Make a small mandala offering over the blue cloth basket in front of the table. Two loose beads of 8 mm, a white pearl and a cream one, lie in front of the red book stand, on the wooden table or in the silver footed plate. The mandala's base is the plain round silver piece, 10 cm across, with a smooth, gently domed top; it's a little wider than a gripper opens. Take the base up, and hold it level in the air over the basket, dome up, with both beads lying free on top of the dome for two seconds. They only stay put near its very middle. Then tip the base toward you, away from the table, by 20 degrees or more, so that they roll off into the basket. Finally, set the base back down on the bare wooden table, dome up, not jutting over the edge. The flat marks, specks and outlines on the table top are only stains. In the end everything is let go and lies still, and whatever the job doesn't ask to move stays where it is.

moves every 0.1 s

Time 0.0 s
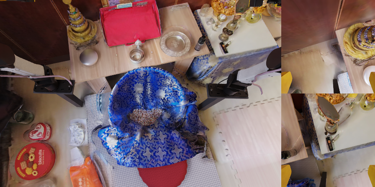C572 R629629395501589546600499500094 L376625395501587549600501497094

L505502498500502500460
L510503495501503500460
L522508489501508500460
L531508483503511500463
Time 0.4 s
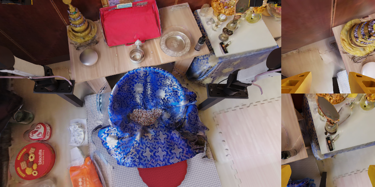C572 R629629395501589546600499500094 L380628392504588547600500491035

L527505485504510501475
L526507483505510500493
L527512482504511500500
L531517478503513500500
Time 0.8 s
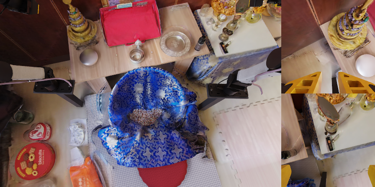C572 R629629395501589546600499500094 L390632385511587549597501477019

L523511484503509500500
L523513487503509500500
L526517490504511499500
L529521488503513499500
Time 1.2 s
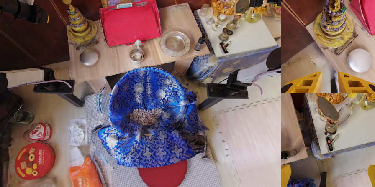C572 R629629395501589546600499500094 L398637381518585549594501465019

L532519494503513499500
L535518501503513499500
L536519505503513499500
L522514503501508500500
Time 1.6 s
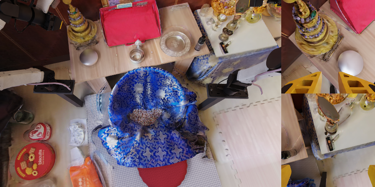C572 R629629395501589546600499500094 L411643380529583548585501448019

L523512507500506500500
L529511512501507500500
L536513515502509499500
L526514511500506500500
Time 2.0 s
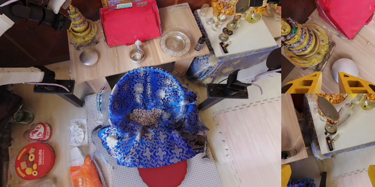C572 R629629395501589546600499500094 L421646383535582546580501439019

L527514508500505500500
L532512507501506500500
L538514508501508500500
L527515506500505500500
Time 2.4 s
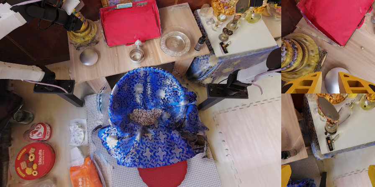C572 R629629395501589546600499500094 L432650386539581544574501432019

L527515503500505500500
L531515501501506500500
L538518500500507500500
L527516500500505500500
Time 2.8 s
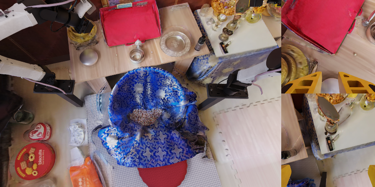C572 R629629395501589546600499500094 L443655386544580541568500426019

L527517498500505500500
L530517496500505500500
L537521493500507500500
L526519495499505501500
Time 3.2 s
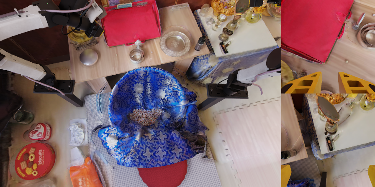C572 R629629395501589546600499500094 L454660384548580537562500421019

L523522493499504502500
L525525492499504502500
L530531490498505503500
L520526492498504503500
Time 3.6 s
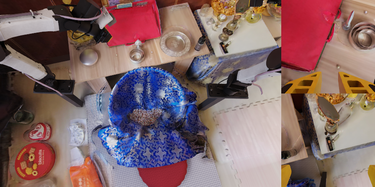C572 R629629395501589546600499500094 L463667381548581533556500417019

L513530494497502505500
L510534495496501506500
L510541494495502508500
L506534495496501507500
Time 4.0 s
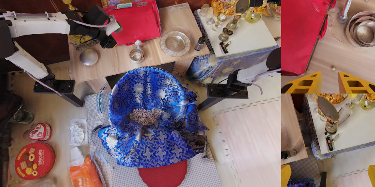C572 R629629395501589546600499500094 L466678379543586527554499416019

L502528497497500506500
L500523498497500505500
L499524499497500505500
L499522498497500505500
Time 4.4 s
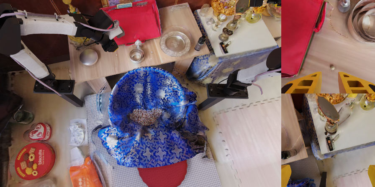C572 R629629395501589546600499500094 L466685379538589524554499416019

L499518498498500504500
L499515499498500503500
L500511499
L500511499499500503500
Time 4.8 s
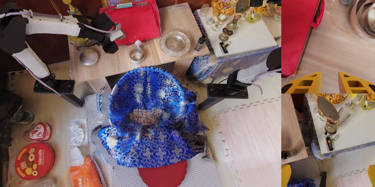C572 R629629395501589546600499500094 L466689378535591522554499416019

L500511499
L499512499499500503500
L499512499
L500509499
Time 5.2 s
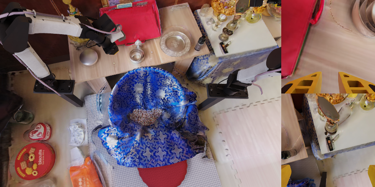C572 R629629395501589546600499500094 L465691378534592520554499416019

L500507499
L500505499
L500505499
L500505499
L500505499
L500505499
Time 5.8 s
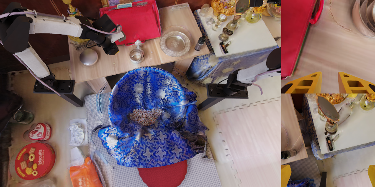C572 R629629395501589546600499500094 L465691378533592520554499416019

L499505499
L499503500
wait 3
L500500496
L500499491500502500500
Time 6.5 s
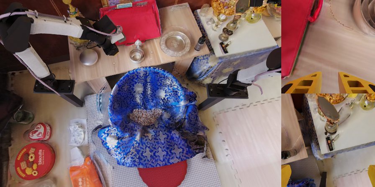C572 R629629395501589546600499500094 L465693377532592520553500415019

L499497480500505499500
L498493475501506498500
L499489477502506497500
L501486482502505496500
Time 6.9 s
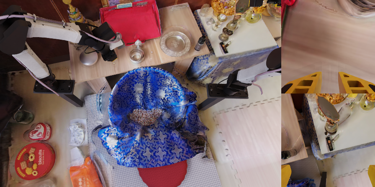C572 R629629395501589546600499500094 L463695369532593517548500412019

L500488485502504496500
L499491486502504497500
L500492489502503497500
L500491492501502497500
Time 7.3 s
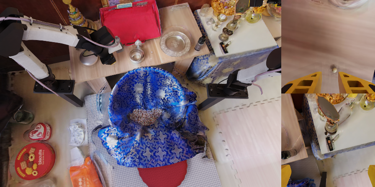C572 R629629395501589546600499500094 L462695364532593516544500410019

L500491494501502497500
L500493496
L501496497501501498500
L501498498500500499500
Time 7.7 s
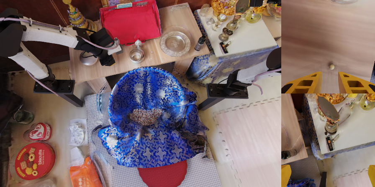C572 R629629395501589546600499500094 L462696363532593516543500410019

L502496500
L501496500
L501496500
L501496500
L501496500
L501496500
L501496500
L501496500
L501496500
L501496500
L501496500
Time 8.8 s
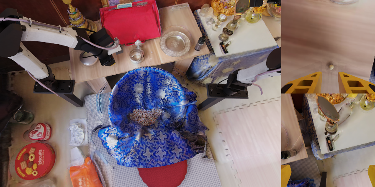C572 R629629395501589546600499500094 L462695363533593516544500410019

L501497500
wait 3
L501502501
L502504501
L503507501499501501500
L504510501
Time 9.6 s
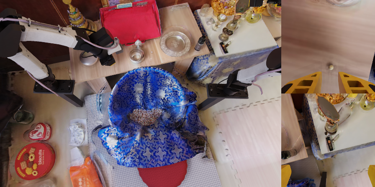C572 R629629395501589546600499500094 L462695363534593516544500410019

L504511501
L504513501
L503515501
L502514501
